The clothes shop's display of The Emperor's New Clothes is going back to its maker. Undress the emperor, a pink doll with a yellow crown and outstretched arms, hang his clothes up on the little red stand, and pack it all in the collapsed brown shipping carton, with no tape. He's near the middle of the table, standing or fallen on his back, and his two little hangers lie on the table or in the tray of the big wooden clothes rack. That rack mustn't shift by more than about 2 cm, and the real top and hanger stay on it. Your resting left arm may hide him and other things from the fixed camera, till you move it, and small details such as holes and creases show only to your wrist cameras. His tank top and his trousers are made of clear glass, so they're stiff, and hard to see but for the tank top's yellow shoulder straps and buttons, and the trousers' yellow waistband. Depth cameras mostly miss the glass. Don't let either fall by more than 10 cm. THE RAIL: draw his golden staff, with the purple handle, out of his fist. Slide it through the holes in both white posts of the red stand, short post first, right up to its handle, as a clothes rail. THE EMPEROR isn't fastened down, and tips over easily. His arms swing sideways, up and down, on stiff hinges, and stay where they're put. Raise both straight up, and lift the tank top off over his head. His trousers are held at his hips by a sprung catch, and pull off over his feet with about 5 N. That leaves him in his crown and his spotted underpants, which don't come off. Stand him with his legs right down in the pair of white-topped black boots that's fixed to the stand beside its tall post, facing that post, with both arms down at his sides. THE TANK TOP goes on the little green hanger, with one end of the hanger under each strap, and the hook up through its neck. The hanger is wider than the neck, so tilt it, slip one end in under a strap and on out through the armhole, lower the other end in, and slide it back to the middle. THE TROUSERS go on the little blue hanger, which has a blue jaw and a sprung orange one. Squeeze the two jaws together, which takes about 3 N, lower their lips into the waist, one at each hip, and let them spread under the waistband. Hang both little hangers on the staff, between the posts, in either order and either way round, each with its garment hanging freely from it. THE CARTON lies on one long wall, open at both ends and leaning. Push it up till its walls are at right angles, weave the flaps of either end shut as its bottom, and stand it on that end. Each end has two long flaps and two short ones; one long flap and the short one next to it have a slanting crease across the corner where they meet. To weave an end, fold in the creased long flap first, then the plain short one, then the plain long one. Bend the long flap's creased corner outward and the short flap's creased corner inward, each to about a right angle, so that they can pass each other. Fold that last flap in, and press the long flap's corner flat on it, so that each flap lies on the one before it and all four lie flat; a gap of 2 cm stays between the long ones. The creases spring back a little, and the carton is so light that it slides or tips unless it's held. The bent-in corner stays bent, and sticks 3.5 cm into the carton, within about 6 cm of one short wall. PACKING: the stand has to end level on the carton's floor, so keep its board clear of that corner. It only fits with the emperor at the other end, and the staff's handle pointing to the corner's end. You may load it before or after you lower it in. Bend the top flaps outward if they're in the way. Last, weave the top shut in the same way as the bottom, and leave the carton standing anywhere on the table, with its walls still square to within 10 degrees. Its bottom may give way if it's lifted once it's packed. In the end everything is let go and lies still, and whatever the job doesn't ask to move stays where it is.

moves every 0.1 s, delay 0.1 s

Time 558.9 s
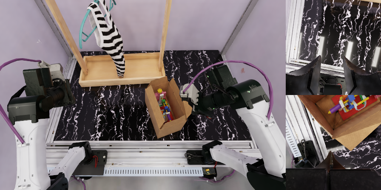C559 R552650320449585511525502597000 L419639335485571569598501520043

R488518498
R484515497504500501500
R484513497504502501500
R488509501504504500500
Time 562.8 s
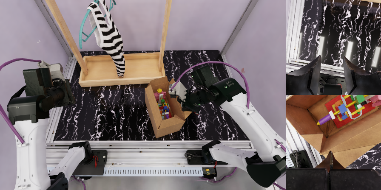C559 R545659329450586512525502597000 L419639335485571569598501520043

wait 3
R501499501499502501500
R502498501499504502500
R506496501498511503500
R508495500496516505500
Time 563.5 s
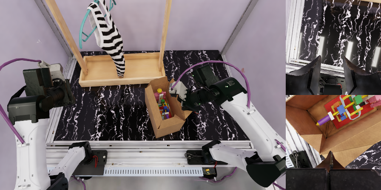C559 R545658329449585512527502596000 L419639335485571569598501520043

R511493499495522507500
R512492498495525508500
R512493497494527508500
R511495497493527508500
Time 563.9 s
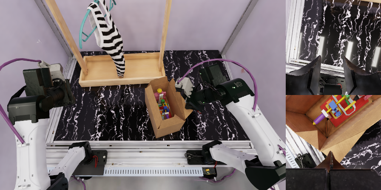C559 R549656330448583520543506590000 L419639335485571569598501520043

R511497497491527509500
R511499498491527509500
R511499497491527509500
R511500496491527509500
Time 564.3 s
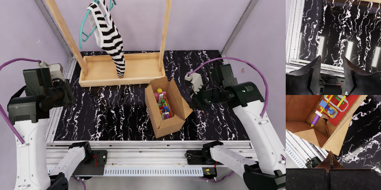C559 R553653331448580530563513576000 L419639335485571569598501520043

R511499497491527509500
R511500497490528509500
R511501497490528509500
R510502497490528509500
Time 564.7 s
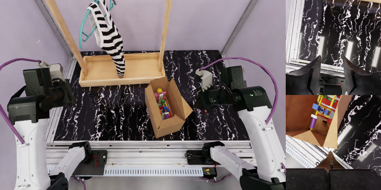C559 R556650331450578538579522558000 L419639335485571569598501520043

R506511501492522508500
R501520504493517506500
R498523507495511504500
R497519511498508502500
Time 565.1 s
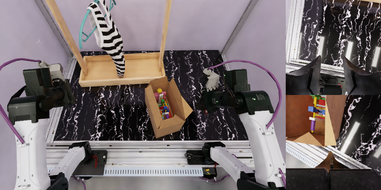C559 R558652330452577541586532540000 L419639335485571569598501520043

R499510512501506501500
R500506510502504500500
R500509509502504499500
R499513509501503499500
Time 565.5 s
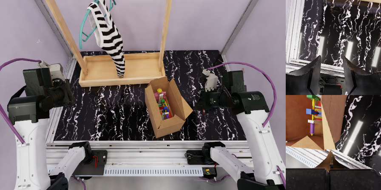C559 R557655331452577542587534537000 L419639335485571569598501520043

R499517510501503499500
R499517511501503499500
R498518513501504499500
R498518513502504499500
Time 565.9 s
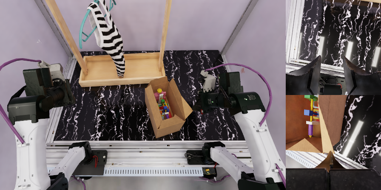C559 R556658332452577541586534537000 L419639335485571569598501520043

R498518513502504499500
R498518514502504499500
R498518514502504498500
R498519514502503498500
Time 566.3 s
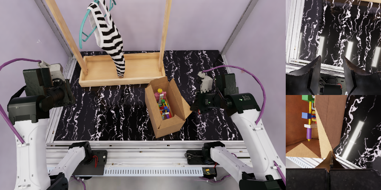C559 R555662334451577541586535537000 L419639335485571569598501520043

R499520514501504498500
R499521515501504498500
R499519514501504498500
R499518513502504498500
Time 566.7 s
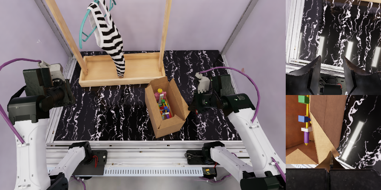C559 R554665335451577541586535537000 L419639335485571569598501520043

R501513511502504498500
R501510509502504499500
R504502505501503499500
R505497502501503499500
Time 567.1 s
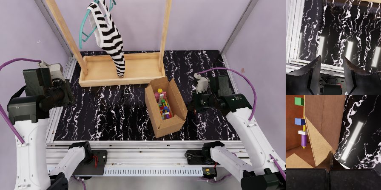C559 R553668337452577542587534537000 L419639335485571569598501520043

R509486498501503499500
R512476492501503499500
R513469490
R512470487
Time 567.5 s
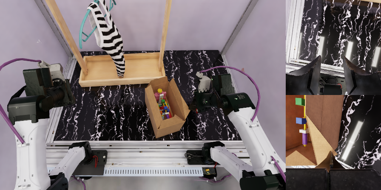C559 R555664337453577543588534535000 L419639335485571569598501520043

R509479486
R507488488
R504495491
R502498495
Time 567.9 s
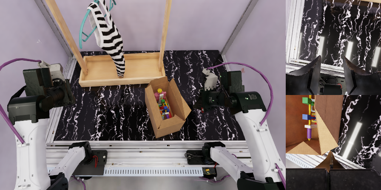C559 R558657334454577544588533534000 L419639335485571569598501520043

R502498498
R502498500
R502498501
R501498501
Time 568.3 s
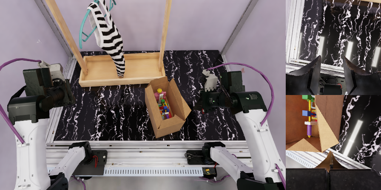C559 R558657332453578542588534534000 L419639335485571569598501520043

R501498502
R501498502
R501498502
R501498502
R501498502
R501498502
R501498501
R501498502
R501498502
R501499502
